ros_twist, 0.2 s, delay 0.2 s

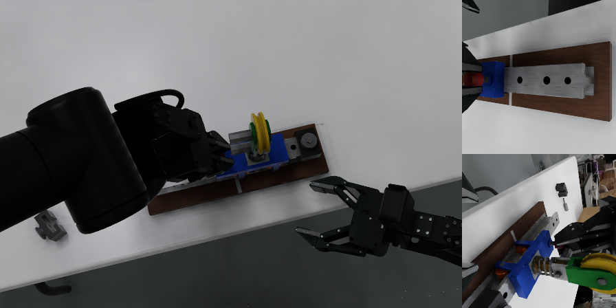R 325 -74 44, 44 79 -42, 87 -49 0, 68. L 417 47 103, 2 -50 -87, 100 5 -1, 18. Camera 212 70 825, 27 -5 -96, -19 -98 0

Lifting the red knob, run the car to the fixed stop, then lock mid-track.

right_twist: {linear: {x: 0.000, y: 0.000, z: 0.000}, angular: {x: 0.00, y: 0.00, z: 0.00}}
right_gripper: {position: 0.069}
left_twist: {linear: {x: 0.001, y: -0.022, z: 0.000}, angular: {x: 0.00, y: 0.00, z: 0.00}}
left_gripper: {position: 0.000}
